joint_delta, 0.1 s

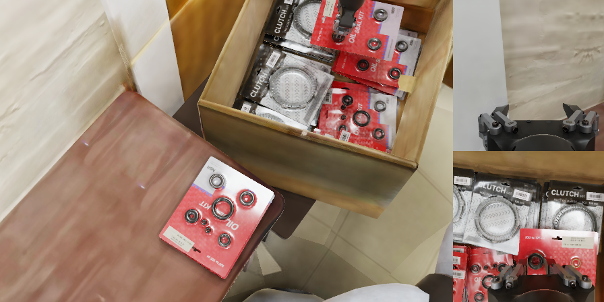R joints -112 -48 29 77 86 -27 -41, 473 -518 -16, 5 -5 -100, 62 -78 7, 27. L joints 99 -63 -73 -134 -41 34 21, 421 341 152, 94 -23 -27, -24 -97 1, 90. Camera 148 32 857, 28 -22 -94, -61 -79 0

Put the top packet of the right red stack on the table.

R604457464559479503448486
